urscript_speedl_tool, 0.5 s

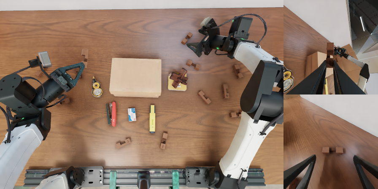R 235 666 431, -66 53 53, 63 0 78, 90. L -201 494 218, 65 18 74, 47 -86 -21, 17. Camera 705, -1 97 25, 100 1 0

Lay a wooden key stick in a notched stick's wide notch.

speedl(in_tool([0.002, -0.001, 0.042, -0.02, -0.01, -0.01]), a=5) # right
rq_move(2) # right
speedl(in_tool([0.000, 0.000, 0.000, 0.00, 0.00, 0.00]), a=5) # left
rq_move(255) # left
